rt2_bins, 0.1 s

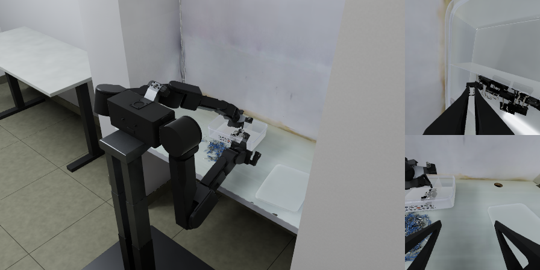R 443 -231 120, 93 0 -36, 0 -100 1, 99. L 685 -12 61, 64 -7 -77, -76 -20 -62, 10. Camera -818 -1002 1214, 63 53 -56, 65 -76 0

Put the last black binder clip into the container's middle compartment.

0 128 128 128 128 128 128 2 128 128 128 128 128 128 255
